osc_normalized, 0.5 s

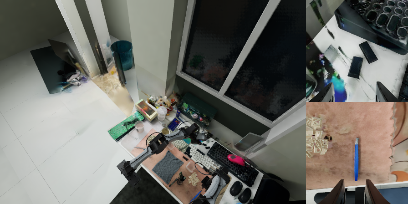R 307 -239 97, -22 3 -97, -9 -100 -1, 24. L 597 -21 48, 43 -65 -62, -84 -54 -1, 44. Camera -39 -81 1301, 41 42 -81, 71 -70 0

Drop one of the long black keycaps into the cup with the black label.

[-0.011, -0.002, -0.006, -0.003, 0.002, 0.010, 0.50, 0.000, 0.001, 0.002, 0.000, 0.000, 0.000, 0.11]
